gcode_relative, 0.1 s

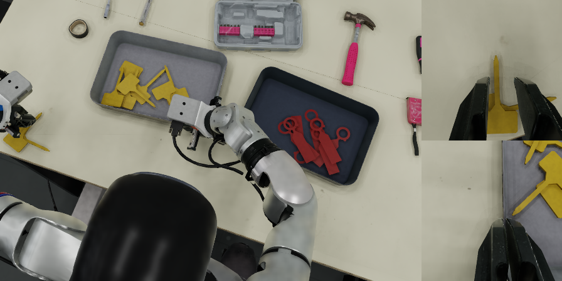R 305 85 37, 5 64 -77, 99 5 11, 3. L 222 400 42, 36 -15 -92, -37 -93 1, 23. Camera 15 -63 925, 29 9 -95, 30 -95 0

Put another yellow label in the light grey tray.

T1 G91 G1 X0.0 Y0.0 Z0.0 A0.0 B0.0 C0.0 S0.0
T2 G91 G1 X-0.1 Y0.3 Z-0.4 A0.0 B0.0 C0.0 S22.6
